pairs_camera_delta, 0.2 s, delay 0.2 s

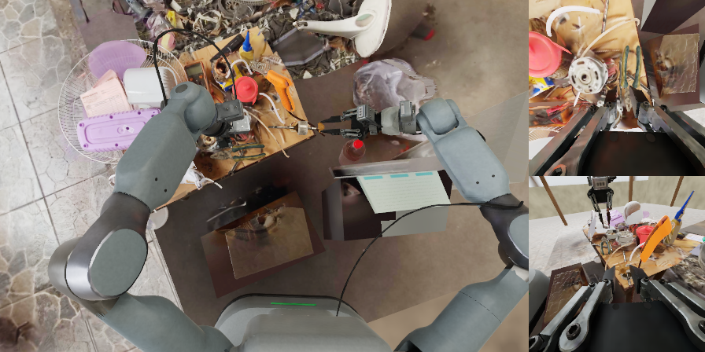R 175 -145 989, -91 2 41, 6 -98 17, 27. L -90 -107 993, 21 12 97, 17 97 -16, 20. Camera 1055, 0 -17 -99

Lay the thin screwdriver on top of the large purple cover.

R: position x=+0 y=+0 z=+0 rotation rx=+0.0 ry=+0.0 rz=-0.1 grip=-27 | L: position x=-17 y=+3 z=+11 rotation rx=-0.6 ry=-0.8 rz=-0.5 grip=-1
